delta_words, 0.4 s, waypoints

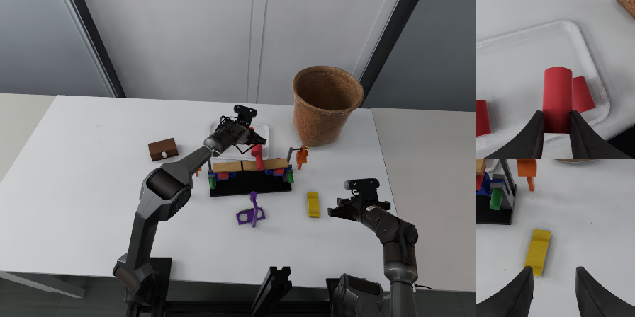R 328 740 352, -8 75 66, 99 -1 13, 36. L 43 793 633, 23 79 57, 93 0 -37, 23. Camera 937, 1 83 56, 100 -2 0

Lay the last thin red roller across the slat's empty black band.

R left 4 near 2 tipleft 1 open 1 L left 11 up 19 near 57 ccw 13 close 23
